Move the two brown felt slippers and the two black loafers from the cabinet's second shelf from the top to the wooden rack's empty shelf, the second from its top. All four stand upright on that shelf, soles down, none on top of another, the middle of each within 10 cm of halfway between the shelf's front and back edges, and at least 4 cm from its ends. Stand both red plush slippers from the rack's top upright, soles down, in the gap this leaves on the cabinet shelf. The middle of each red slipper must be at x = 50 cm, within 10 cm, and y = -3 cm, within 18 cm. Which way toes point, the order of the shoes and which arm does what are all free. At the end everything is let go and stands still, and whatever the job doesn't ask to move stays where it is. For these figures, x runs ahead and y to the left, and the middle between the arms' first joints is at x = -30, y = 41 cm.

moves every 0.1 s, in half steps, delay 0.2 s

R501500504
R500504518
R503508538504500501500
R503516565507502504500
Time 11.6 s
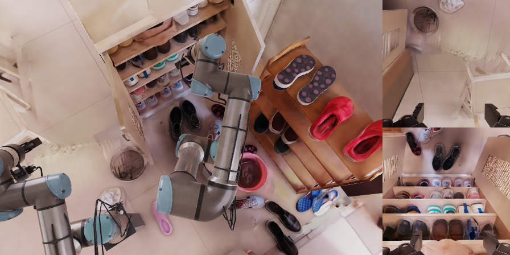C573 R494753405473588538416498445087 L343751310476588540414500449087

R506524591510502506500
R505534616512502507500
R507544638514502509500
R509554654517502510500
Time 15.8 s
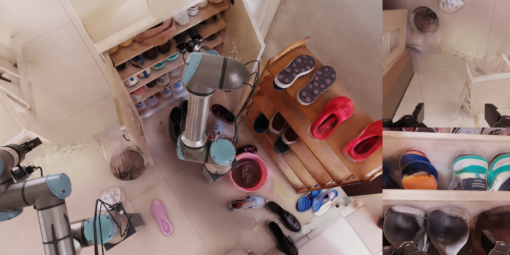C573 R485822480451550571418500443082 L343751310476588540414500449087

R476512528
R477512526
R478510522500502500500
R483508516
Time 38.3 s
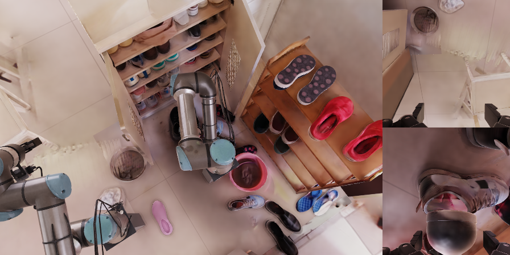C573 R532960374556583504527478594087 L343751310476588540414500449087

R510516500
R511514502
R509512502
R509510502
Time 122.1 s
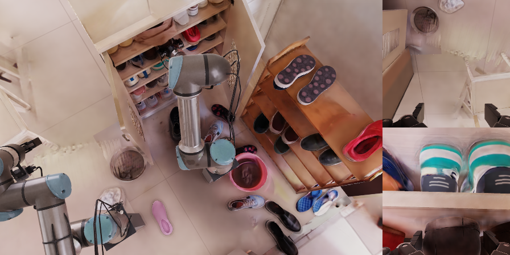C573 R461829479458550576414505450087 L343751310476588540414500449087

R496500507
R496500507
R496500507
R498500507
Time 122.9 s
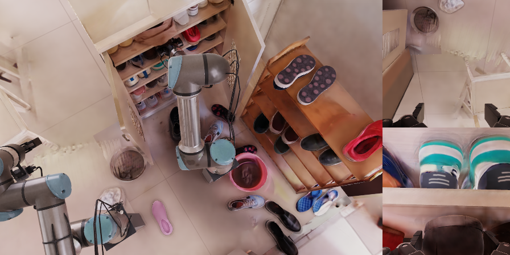C573 R460830481459550576414505450087 L343751310476588540414500449087

hold
hold
hold
hold
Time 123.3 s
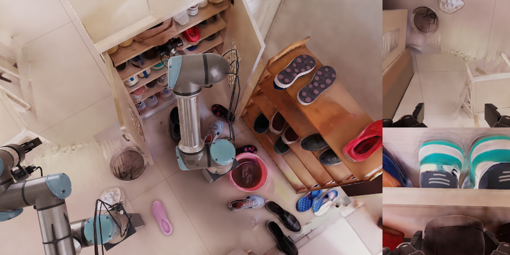C573 R460830481459550576414505450087 L343751310476588540414500449087

hold
hold
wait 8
R500498500500502500460
R500498500500502500460
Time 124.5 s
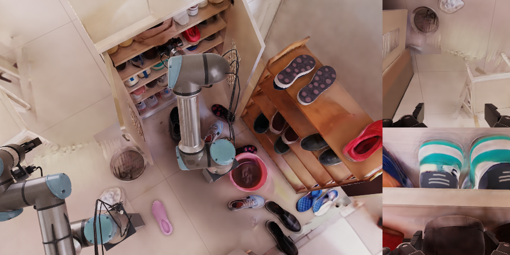C573 R460830481459550576414505450087 L343751310476588540414500449087

R500498500500502500460
hold
R498498500500500500460
R498500500500500500460
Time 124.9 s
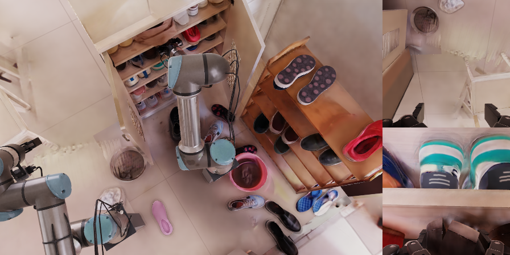C573 R460830481459550576413505450068 L343751310476588540414500449087

R500500500500500500460
R500500500500500500460
hold
hold
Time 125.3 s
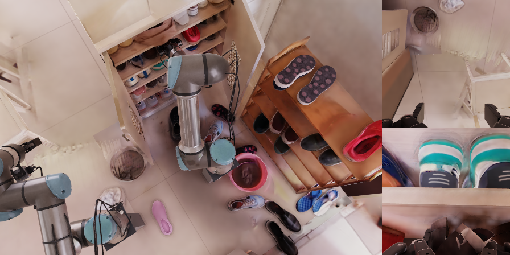C573 R460830481459550576413505451062 L343751310476588540414500449087

hold
hold
hold
hold
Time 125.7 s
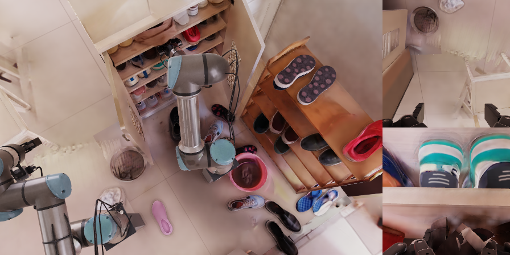C573 R460830481459550576413505451062 L343751310476588540414500449087

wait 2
R514470474498500499490
R529438448
R529440448
R523452457498500499460
R514472474498500499460
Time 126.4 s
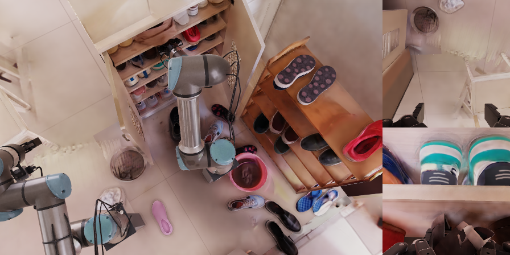C573 R461827479459551576413505450058 L343751310476588540414500449087

R509486486498500500460
R504494493498500500460
R503498497500500500460
hold
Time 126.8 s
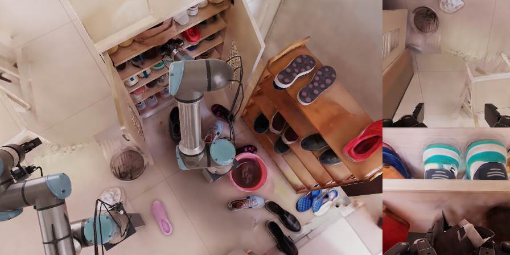C573 R463822475459551576413505450057 L343751310476588540414500449087

hold
hold
hold
hold
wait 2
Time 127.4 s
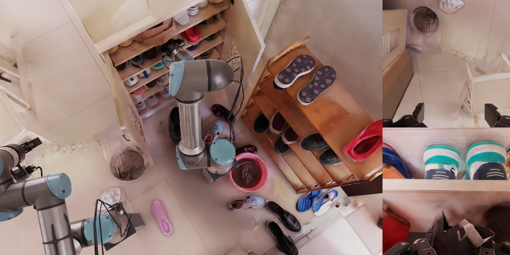C573 R463822475459551576413505450057 L343751310476588540414500449087

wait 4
R499498494498502500490
R502494481494508501490
R502488458488516503490
R509480428482528502490
R518474395476540504490
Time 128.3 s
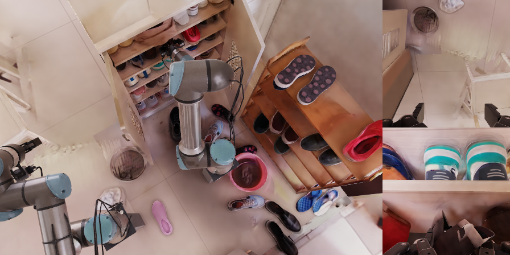C573 R463822474460552576413504451057 L343751310476588540414500449087

R530470361474550502490
R545466331473560500490
R565466301475568500490
R587466279479574497490
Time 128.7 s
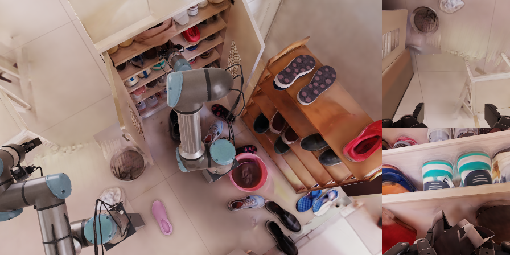C573 R465819464471558576406499465057 L343751310476588540414500449087

R607468262485578496490
R591476313491560496490
R604476310497560495490
R614478310502558493490
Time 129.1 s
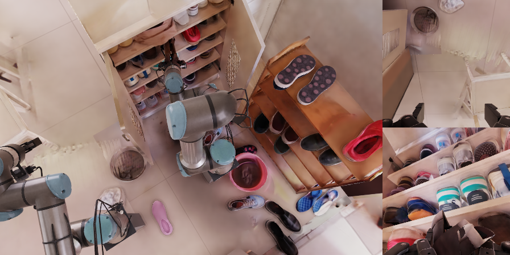C573 R474815439494566575400498494057 L343751310476588540414500449087

R629476300508560492490
R639476300514560490490
R638478314518556489490
R627480337520548489490
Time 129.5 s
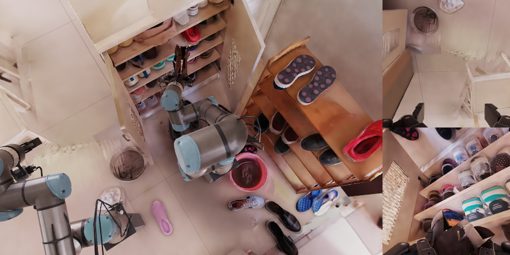C573 R487812416514566574402501518057 L343751310476588540414500449087

R608484369518538489490
R582488404515528492490
R553492440509518496490
R530496464505510497490
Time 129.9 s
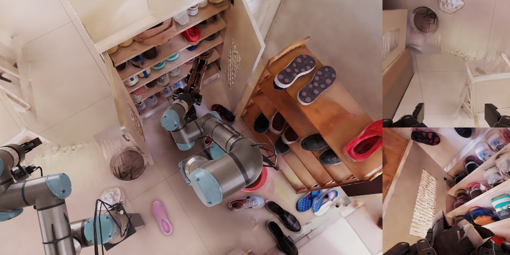C573 R502810396533559574408503539057 L343751310476588540414500449087

R516498482
R508500490
R505502495
R503502497
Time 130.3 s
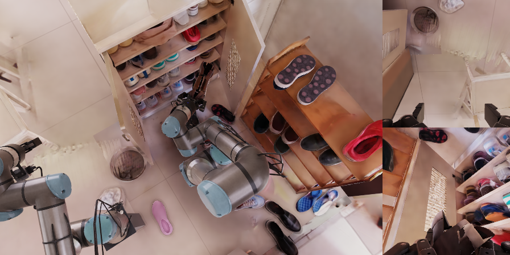C573 R507809391538556573410503544056 L343751310476588540414500449087

hold
hold
hold
hold
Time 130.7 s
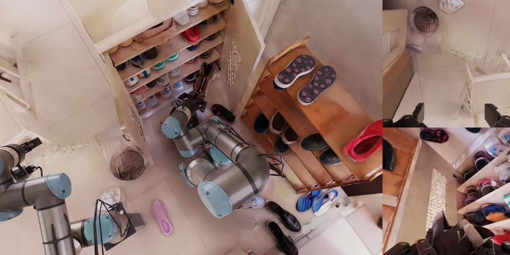C573 R508809390538556573410503544056 L343751310476588540414500449087

hold
R508502500500506502490
R535512500499520502490
R571526495497540505490
R612538487497564505490
R645546477497582505490
R668548463501596504490
R673546450502602501490
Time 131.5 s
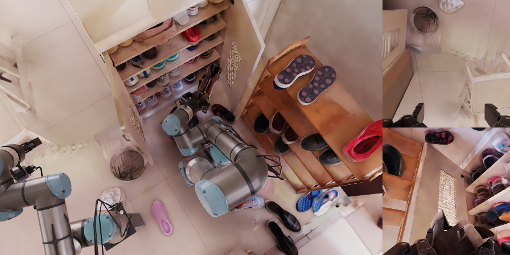C573 R515812390547558567417502556056 L343751310476588540414500449087

R664540440505600497490
R642532439505588495490
R607520447505568495490
R570512465503544495490
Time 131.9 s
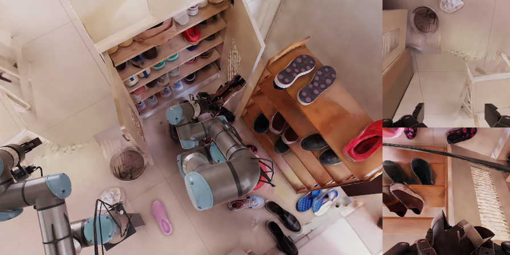C573 R535817385569558543447501584056 L343751310476588540414500449087

R540506478503526497490
R520502489501512498490
R509500496500506500490
R505500497
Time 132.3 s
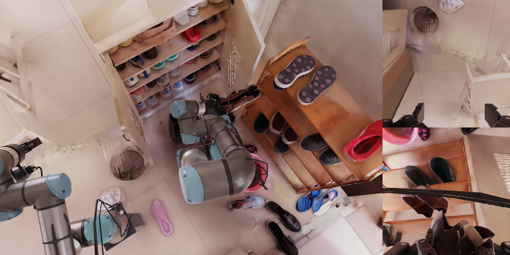C573 R545819380578556528467500594056 L343751310476588540414500449087

hold
hold
hold
hold
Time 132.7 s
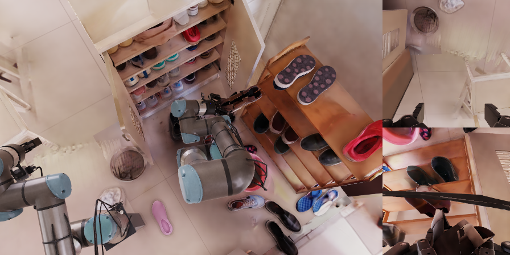C573 R546819379579556526469500595056 L343751310476588540414500449087

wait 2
R501500504
R508502506502504500490
R519506512504508501490
R533510519507514504490
R549516525510520506490
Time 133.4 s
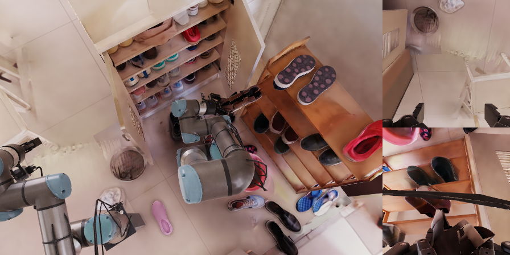C573 R546820379579556526469500595056 L343751310476588540414500449087

R567520529510526508490
R583524529512532507490
R599526527514536507490
R615526524518538506490
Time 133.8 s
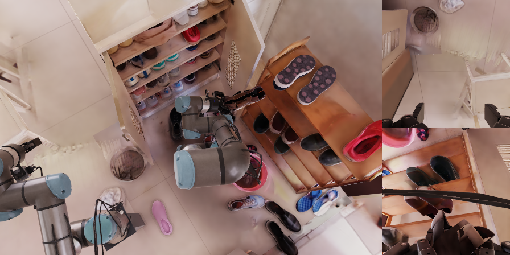C573 R551821382579557522476496597056 L343751310476588540414500449087

R630526518520540505490
R642526509521542503490
R651526496523542501490
R656524481522542499490
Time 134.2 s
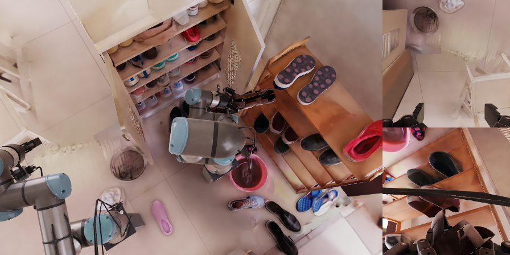C573 R564824386580558513492489599056 L343751310476588540414500449087

R657522468522542497490
R656518454521540495490
R648516441518538491490
R638512434516536490490
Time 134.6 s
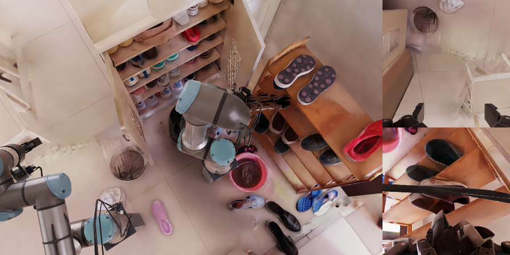C573 R583827385582557504509480598056 L343751310476588540414500449087

R623510429514534488490
R606508429512530489490
R589506433510526489490
R570504442508520492490
